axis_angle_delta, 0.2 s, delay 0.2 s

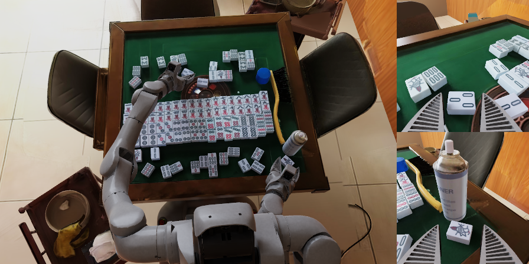R 285 -327 65, 63 -47 -62, -60 -80 0, 72. L 780 63 40, 66 -42 -62, -54 -84 0, 64. Camera -36 54 1284, 38 -2 -93, -7 -100 -1

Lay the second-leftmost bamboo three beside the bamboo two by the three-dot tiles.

right position: 0.0 0.0 0.0; gripper: 7.2
left position: 0.5 -0.3 -0.6; rotation: -0.01 0.00 -1.00 0.5; gripper: 6.5
